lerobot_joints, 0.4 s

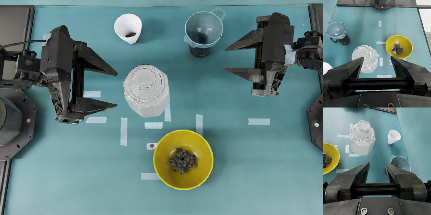R joints -18 -31 49 3 16 -23, 99 -131 223, 22 79 -57, 96 -7 28, 34. L joints 4 -31 44 -5 23 5, 23 111 247, 4 -81 -58, -100 -6 1, 62. Camera -168 -15 779, 28 5 -96, 2 -100 -4
{"right_j1.pos": -17.5, "right_j2.pos": -30.7, "right_j3.pos": 49.1, "right_j4.pos": 2.6, "right_j5.pos": 16.1, "right_j6.pos": -22.5, "right_grip.pos": 55, "left_j1.pos": 3.6, "left_j2.pos": -30.7, "left_j3.pos": 43.8, "left_j4.pos": -4.8, "left_j5.pos": 22.6, "left_j6.pos": 4.8, "left_grip.pos": 100}

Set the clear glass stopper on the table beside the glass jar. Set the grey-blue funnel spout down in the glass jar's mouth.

{"right_j1.pos": -28.1, "right_j2.pos": -17.6, "right_j3.pos": 35.8, "right_j4.pos": 11.2, "right_j5.pos": 33.7, "right_j6.pos": -40.6, "right_grip.pos": 54, "left_j1.pos": 7.2, "left_j2.pos": -20.4, "left_j3.pos": 31.4, "left_j4.pos": -2.8, "left_j5.pos": 39.0, "left_j6.pos": 2.9, "left_grip.pos": 100}
